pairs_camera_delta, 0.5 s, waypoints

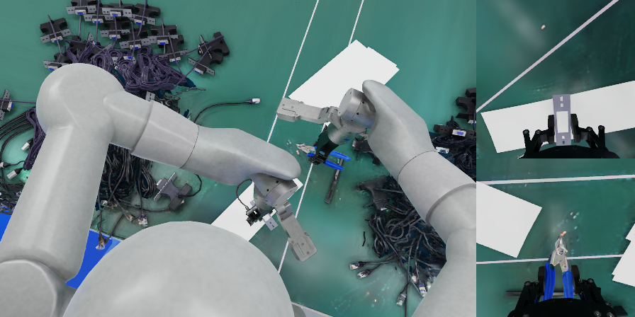R 191 -18 1052, -19 29 94, 34 -88 34, 35. L 61 128 1009, 1 36 93, -81 55 -20, 22. Camera 1044, 0 -36 -93

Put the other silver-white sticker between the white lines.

R: position x=+35 y=+85 z=-50 rotation rx=+0.0 ry=+0.0 rz=+0.1 grip=-35 | L: position x=+5 y=+65 z=-16 rotation rx=+0.3 ry=+5.1 rz=+13.8 grip=-11
